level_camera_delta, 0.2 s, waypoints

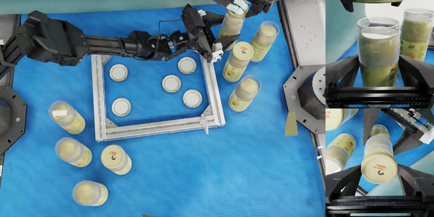R 187 614 485, -1 100 1, -79 -1 61, 53. L 186 701 482, 94 0 35, 35 -1 -94, 54. Camera 784, -1 95 32, 100 1 0

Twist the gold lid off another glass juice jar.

R498498496500500500487 L500500500501500500509
